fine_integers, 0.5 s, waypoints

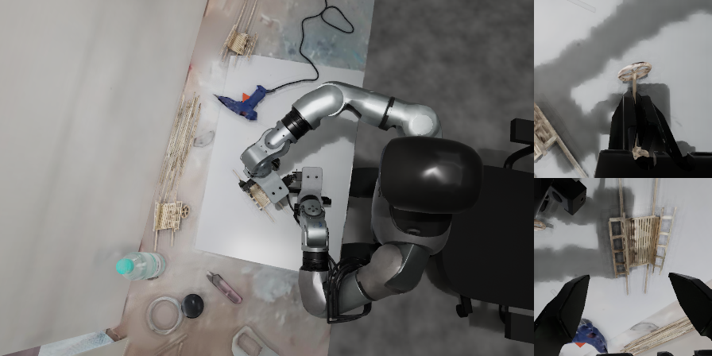R 312 -17 80, -5 2 -100, 66 75 -2, 82. L 190 -48 29, 13 -68 -72, -98 -17 -1, 2. Camera 249 185 978, 5 -22 -97, -98 -22 0
31176,-1736,8036,-10852,-28963,-2,8180,19037,-4820,2897,19458,-16355,7894,213

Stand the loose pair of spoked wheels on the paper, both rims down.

31977,-866,8733,-10381,-29426,198,8180,19047,-4841,2905,19475,-16389,7923,0
